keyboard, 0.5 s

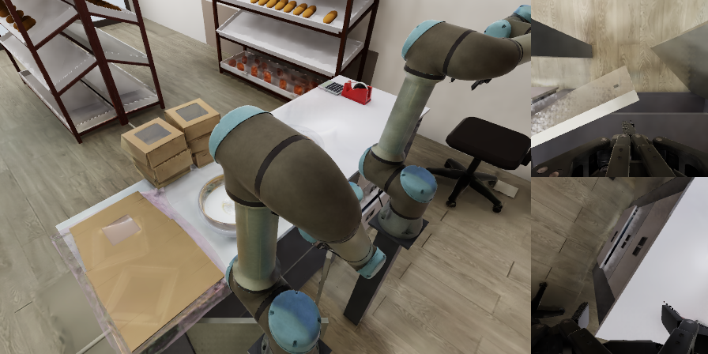R 829 586 1197, -18 95 26, -94 -24 23, 88. L 200 897 609, -9 99 14, -71 3 -70, 0. Camera 1275, 0 68 73, 100 0 0

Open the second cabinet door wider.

L> a1 f29 w1 x1
